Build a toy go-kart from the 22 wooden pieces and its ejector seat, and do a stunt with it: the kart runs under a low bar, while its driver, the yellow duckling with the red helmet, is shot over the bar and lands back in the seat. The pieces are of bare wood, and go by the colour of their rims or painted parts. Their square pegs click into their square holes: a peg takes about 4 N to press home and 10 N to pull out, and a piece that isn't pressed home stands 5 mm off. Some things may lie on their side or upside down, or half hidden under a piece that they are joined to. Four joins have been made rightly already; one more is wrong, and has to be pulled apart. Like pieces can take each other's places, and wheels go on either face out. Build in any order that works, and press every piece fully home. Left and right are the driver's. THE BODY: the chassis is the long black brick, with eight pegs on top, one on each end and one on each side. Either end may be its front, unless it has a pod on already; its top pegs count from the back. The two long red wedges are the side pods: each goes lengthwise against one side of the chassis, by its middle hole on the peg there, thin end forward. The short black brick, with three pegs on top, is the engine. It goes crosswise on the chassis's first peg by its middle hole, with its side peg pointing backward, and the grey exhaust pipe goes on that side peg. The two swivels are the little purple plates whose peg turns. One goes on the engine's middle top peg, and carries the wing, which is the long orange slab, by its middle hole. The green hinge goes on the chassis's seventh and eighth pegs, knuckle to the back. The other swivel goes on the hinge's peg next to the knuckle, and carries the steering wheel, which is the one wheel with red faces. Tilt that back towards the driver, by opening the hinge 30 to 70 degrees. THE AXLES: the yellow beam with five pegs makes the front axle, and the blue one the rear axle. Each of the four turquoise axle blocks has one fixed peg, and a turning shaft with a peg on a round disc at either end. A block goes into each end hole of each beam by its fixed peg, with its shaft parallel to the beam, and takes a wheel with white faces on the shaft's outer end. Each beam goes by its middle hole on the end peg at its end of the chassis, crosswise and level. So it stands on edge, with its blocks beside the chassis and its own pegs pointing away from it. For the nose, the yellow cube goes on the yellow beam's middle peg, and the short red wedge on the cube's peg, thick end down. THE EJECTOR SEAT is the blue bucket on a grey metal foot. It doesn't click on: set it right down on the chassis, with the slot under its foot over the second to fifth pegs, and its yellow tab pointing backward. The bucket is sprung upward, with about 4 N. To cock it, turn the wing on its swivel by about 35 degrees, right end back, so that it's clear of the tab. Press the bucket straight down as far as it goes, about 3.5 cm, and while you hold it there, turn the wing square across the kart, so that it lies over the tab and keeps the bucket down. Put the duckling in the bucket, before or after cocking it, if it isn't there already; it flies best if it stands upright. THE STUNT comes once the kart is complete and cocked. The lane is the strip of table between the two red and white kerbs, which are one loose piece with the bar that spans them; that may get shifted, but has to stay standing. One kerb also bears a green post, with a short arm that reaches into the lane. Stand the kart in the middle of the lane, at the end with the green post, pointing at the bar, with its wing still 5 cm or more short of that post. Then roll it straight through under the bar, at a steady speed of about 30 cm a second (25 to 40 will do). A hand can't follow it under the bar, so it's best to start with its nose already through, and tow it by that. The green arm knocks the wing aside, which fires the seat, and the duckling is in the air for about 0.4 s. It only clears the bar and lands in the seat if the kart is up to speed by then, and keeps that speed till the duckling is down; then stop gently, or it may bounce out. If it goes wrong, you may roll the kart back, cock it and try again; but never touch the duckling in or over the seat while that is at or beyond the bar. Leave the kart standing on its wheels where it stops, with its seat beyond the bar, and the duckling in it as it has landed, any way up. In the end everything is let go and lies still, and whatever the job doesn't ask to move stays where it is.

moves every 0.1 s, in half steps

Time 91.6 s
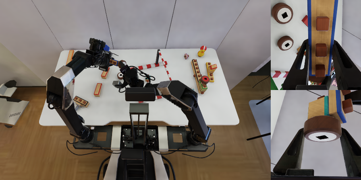C562 R478669384458517589463407500051 L463671389535576555527436572031

R498502499500498500518 L504498498
R498500499500498500518 L503498499
R498500499500498500515 L504496500
R497502498 L517496494
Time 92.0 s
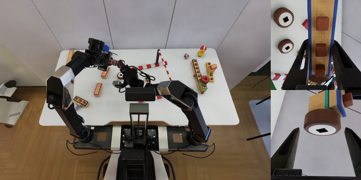C562 R478669384459516590463407500068 L461671390533576556527436572031

R497504498 L519496492500506496490
L519496492500506496490
L515496495
L509496496
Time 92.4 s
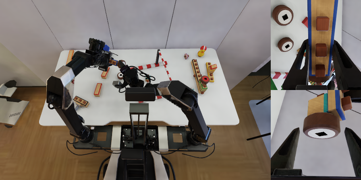C562 R478669384458516589463407500068 L463671390534576555527436572031

L505498499
hold
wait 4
R511496486501502503500
R521490473500504504500
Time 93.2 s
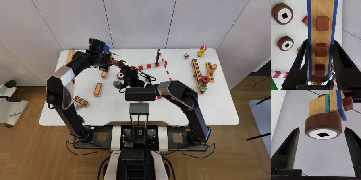C562 R478670383458516589463407500068 L463671389535576555527436572031

R557472476493518528500
R585450483489530554500
R575466510471534560500
R552492534455530559500
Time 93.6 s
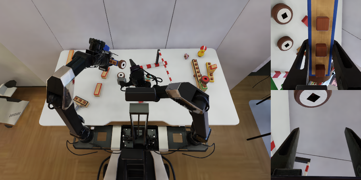C562 R491665381470519593500402520068 L463671390535576555527436571031

R534506553453534558500
R526506558457540560500
R521512554464546560500
R523518551470550559500
